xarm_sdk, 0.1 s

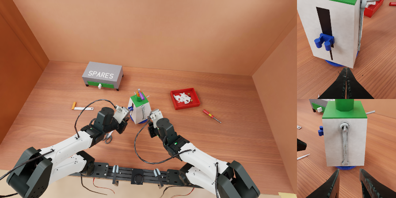R 251 -48 145, 74 47 -48, 54 -84 0, 29. L 256 81 120, 62 -53 -58, -64 -77 2, 0. Camera -132 -47 920, 55 3 -83, 9 -100 2
right.set_servo_cartesian([251.4, -48.3, 144.6, 179.5, -61.1, 33.4])
right.set_gripper_position(264)
left.set_servo_cartesian([256.3, 81.3, 120.1, 178.2, -54.8, -38.2])
left.set_gripper_position(0)

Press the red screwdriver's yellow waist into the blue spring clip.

right.set_servo_cartesian([261.9, -107.8, 141.0, 165.5, -52.5, 42.5])
right.set_gripper_position(339)
left.set_servo_cartesian([262.1, 92.6, 92.6, 180.5, -51.9, -31.6])
